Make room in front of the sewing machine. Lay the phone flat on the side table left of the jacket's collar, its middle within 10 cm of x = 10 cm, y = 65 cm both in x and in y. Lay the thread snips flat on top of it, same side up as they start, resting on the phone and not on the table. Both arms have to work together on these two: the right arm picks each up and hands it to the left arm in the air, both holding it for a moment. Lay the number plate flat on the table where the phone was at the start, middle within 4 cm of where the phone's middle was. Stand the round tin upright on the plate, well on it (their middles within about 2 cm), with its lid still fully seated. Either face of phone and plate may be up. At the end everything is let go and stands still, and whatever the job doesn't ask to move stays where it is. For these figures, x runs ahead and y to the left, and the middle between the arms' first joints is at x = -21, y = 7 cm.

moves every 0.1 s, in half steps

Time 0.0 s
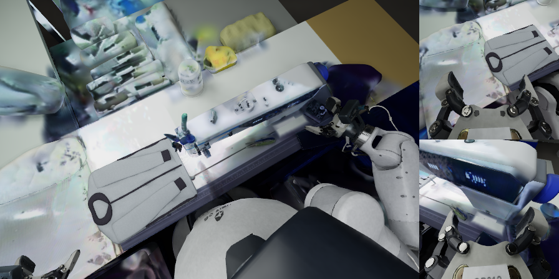C574 R588666322428527564566498575127e628649203 L391656219494557582600500508126e452660131

R472508484506488496472
R444514467510474491472
R411522448516462487481
R396530438522456485500
R386540427519448486500
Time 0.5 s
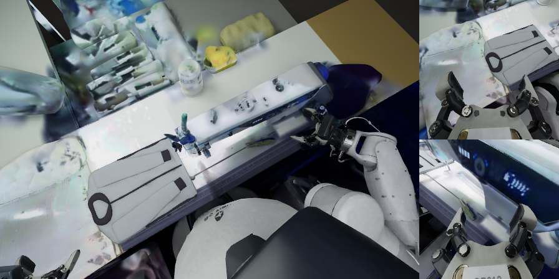C574 R570672311416529545541480589099e628649205 L391656219494557582600500508126e452660131

R386544427517448486500
R385542428514446487500
R384536430515446491500e538494569
R388536432513444490500e546484594
R392542427510442487500
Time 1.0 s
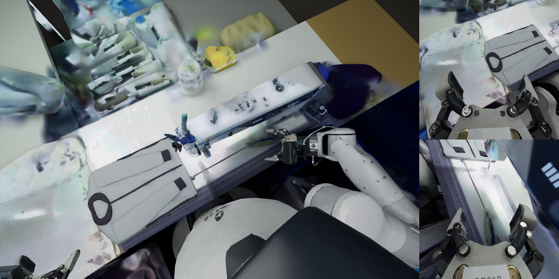C574 R542683293407537506492465593099e637646221 L391656219494557582600500508126e452660131

R404536435508444482500
R413530440510448478500e526470657
R428520449511452470500e511454666
R443520451508454462500
R462508466510460456500
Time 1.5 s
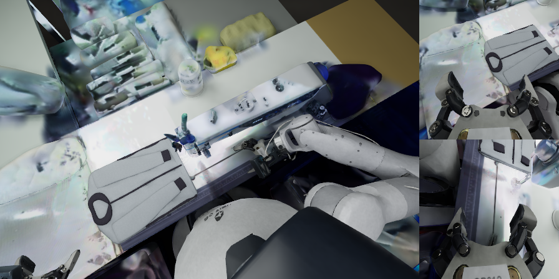C574 R525690281425561473446468578099e639637259 L391656219494557582600500508126e452660131

R476502474512466453500
R497494486512470453500
R515494496513472451500
R551494518511480448500
R580492532511484448500
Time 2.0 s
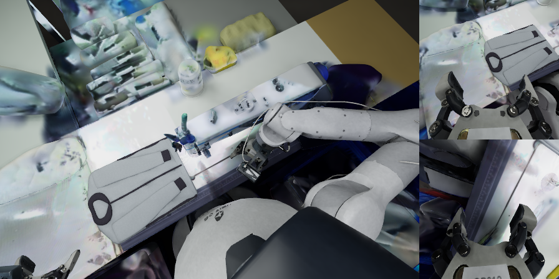C574 R530690279467588465421495561099e627620285 L391656219494557582600500508126e452660131

R601494548509496460500
R631498559507504464500e452256449
R666502580509524465500e475290413
R687504596511542465500e494340393
R683510595513558471500e501388396
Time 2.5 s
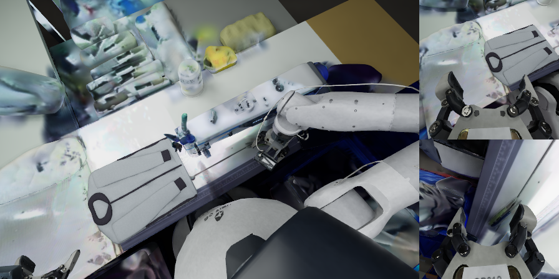C574 R552691288485594469424509564099e621589280 L391656219494557582600500508126e452660131

R661518581513564475500e493422421
R640514554516554483500
R630508537519546491500
R633500531522542485500
R634498528518540477500e465450459
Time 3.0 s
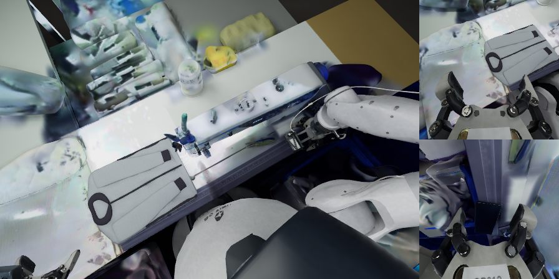C574 R591694304492599493466504594099e621575260 L391656219494557582600500508126e452660131

R614498523515530480500e460456483
R596500515509524484500
R551500507503512493500
R517500501
hold
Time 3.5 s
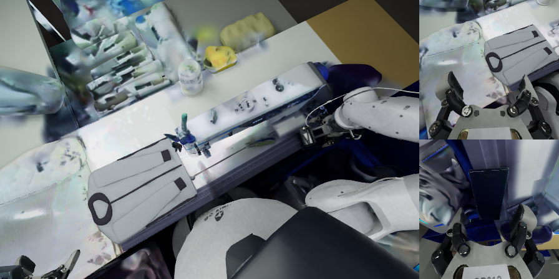C574 R606694307500600500479500598099e617570258 L391656219494557582600500508126e452660131

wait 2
R503514499
R504530500
R503544497
R504548495
R502540494
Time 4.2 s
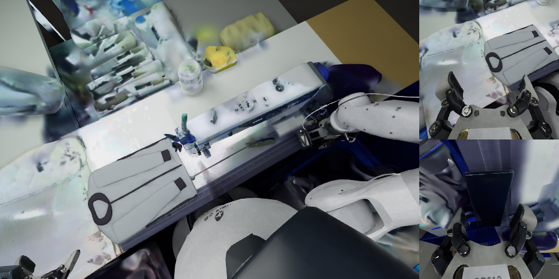C574 R607701307500600500478500598099e619574262 L391656219494557582600500508126e452660131

R502530496
R502520501
R502514501
R502508501500500500460
R501504498500500500460
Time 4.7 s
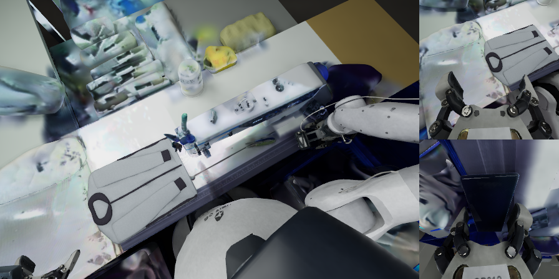C574 R607705307500600500478500598081e621577265 L391656219494557582600500508126e452660131

R501502498500500500469
R499502497500500500479
R499502497500500500479
R502502496498500499479
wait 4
R495478496 L517496507504504495470
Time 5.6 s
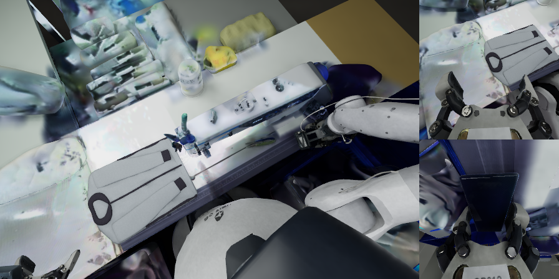C574 R607705306500600499479501598076e620576264 L391656220495557582600499507121e452660131

R490454493497500503490 L532494512508510491470
R450430485493496512490 L541494516509512489480e511466470
R417422475488494519490 L542494514509512489500e511456464
R393424465484490526490 L554496517508516486500
R388428462483488530490e465466480 L562492523512520483500
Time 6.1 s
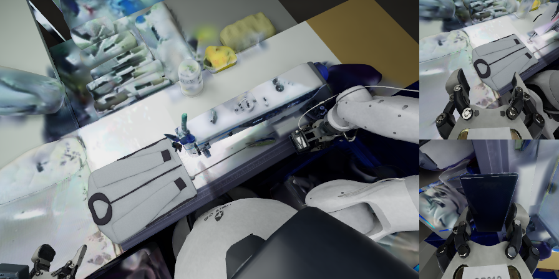C574 R593691299488599488475509596076e616569257 L401653223508549587599489497097e454655126

R384432461479486534490e468474493 L565490526512522481500
R388434456475484533490 L563490525512520481500e499480487
R387434458475484537490 L564490528513522484500e496484489
R384432461475482544490 L565490526512522483500
R386430462476482544490e461484535 L564488528512524483500
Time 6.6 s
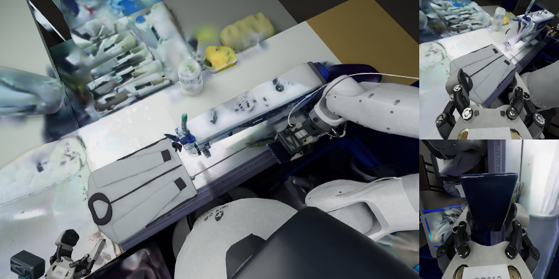C574 R559671286456580460455519587076e612567259 L418650231533534588593475475097e453652125

R389434459476482540490 L564488528513524486500
R390436457477482538490 L565486530513524486500
R386434455479484539490e481504540 L564484532513526486500
R385432454482486536490 L564484532514526488500e476526525
R386432451486486531490 L564484532514526488500e478534532
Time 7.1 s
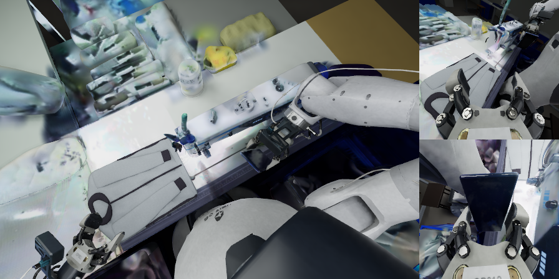C574 R531654274440553441438516577076e605566268 L433646238554519582582468453097e447655128

R386432451490488528490e444480519 L564480532516526489500
R388434452493490527490e431474514 L564482532515528491500
R386438455492496525490 L564480532515528496500
R384438456490500524490 L562482533515526500500
R380442461486504522490 L562480533515526500500e473542558
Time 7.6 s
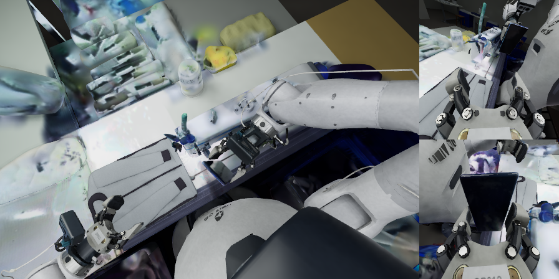C574 R501637264430532436435507575076e590562272 L449642246572507569567472432097e439661137

R380444465482506523490 L564478534517526501500e474546565
R376448475477514523490 L553478529517522501500
R372452479473518523490 L544484525514518504500
R394464483474516519490e443520541 L538488523511514505500
R414472487477514514490e461524540 L537486520511514505500
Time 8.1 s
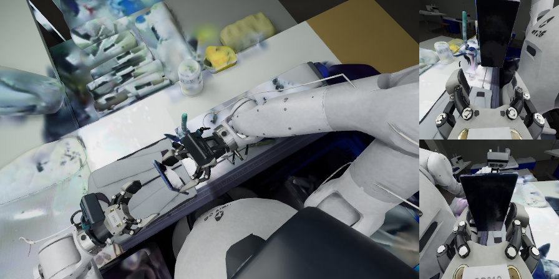C574 R471626260417504444445513583076e572562278 L461638253583502556556483419097e434668149

R453480493485508509490 L521490511507510503500e496518533
R483492493 L507496505e503512519
R497496497
R498496499
R498496499
R498496499
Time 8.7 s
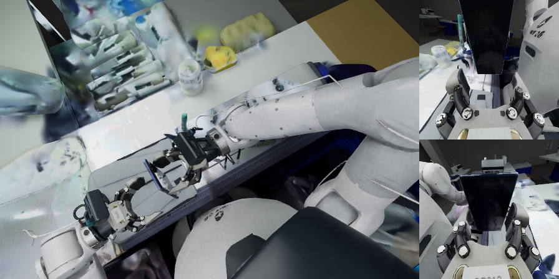C574 R467624260416500446447515583076e570564281 L462637254584502554553486417097e433671154

R498496499
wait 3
L512502507
L522502514
L535500520
L541500522501500498500
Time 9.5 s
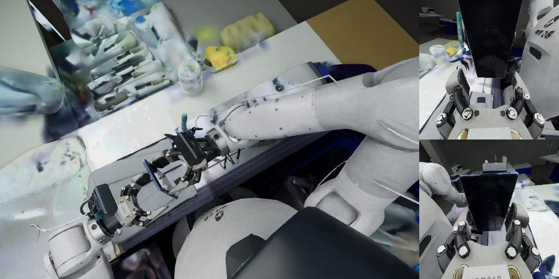C574 R467624259416500446447515583076e570564281 L466638257584502554554485417097e435673156

L534496517
L526496511
L514496504500502500460
L506496501500502500460
L503498499502500501470
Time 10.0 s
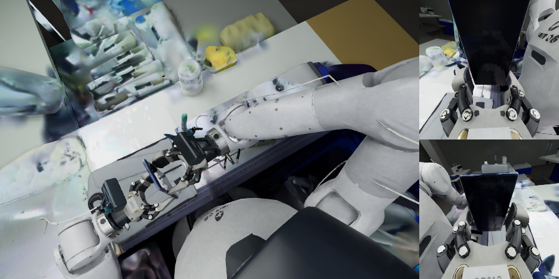C574 R467624260416500446447515583076e570564281 L471638260584501554553484417076e437675160

L503500499502500501479
L501500498500500500479
L501500498500500500479
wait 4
R500500500502500501523
R500500500502500501523
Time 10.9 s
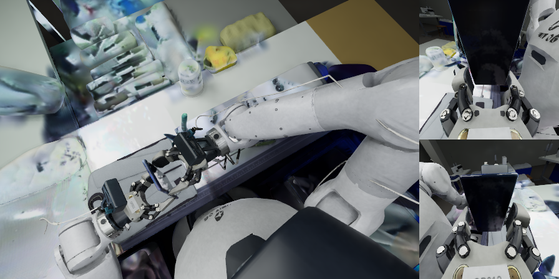C574 R467624259416500446447515583086e570564280 L471638260584501554554484417076e438675159

R500500500501500498519
hold
hold
hold
hold
R521504511 L480502487
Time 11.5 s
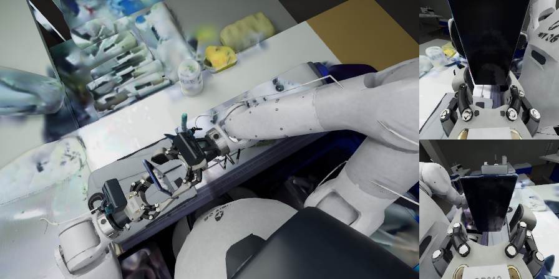C574 R467624259416500446447515583098e570564280 L471638260584501554553484417076e438675159

R542504525 L458504475497498501490
R576514531501502498460 L424528465480488500490
R601526528504504495460 L402546455468480499490
R603534525505504493460e610524502 L392562453462472503490
R593538521505504493478e605530500 L390566452458468506490
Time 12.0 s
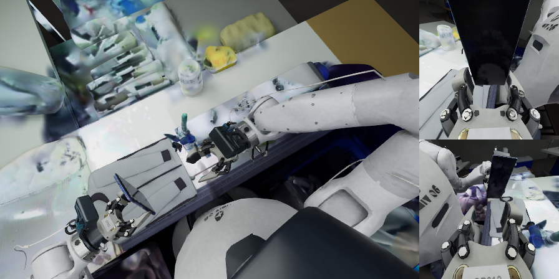C574 R489631265416507446447513584051e589567281 L450647249576513563564468430076e435664142

R583538521502504494490 L390566452458466510490
R576540520503504493500 L390564452461464516490
R576544526506502492500 L391562450463464521490e506436446
R579548530507502490500 L389562450463466525490e498432449
R585560541510506487500 L390564446458474526490
